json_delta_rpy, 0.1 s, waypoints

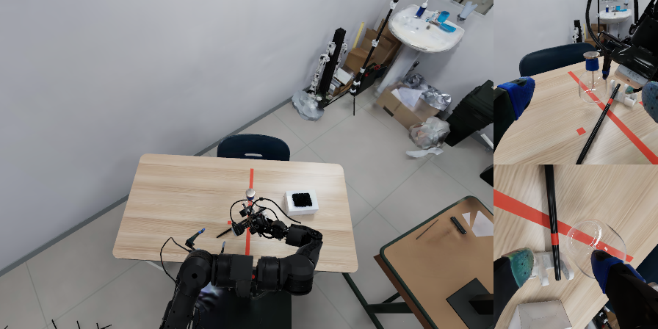R 279 8 124, 36 24 -90, 73 52 44, 49. L 160 143 233, 88 -46 10, -45 -89 -12, 95. Camera -112 8 1318, 50 1 -87, 6 -100 2

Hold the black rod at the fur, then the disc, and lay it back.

{"done": true}
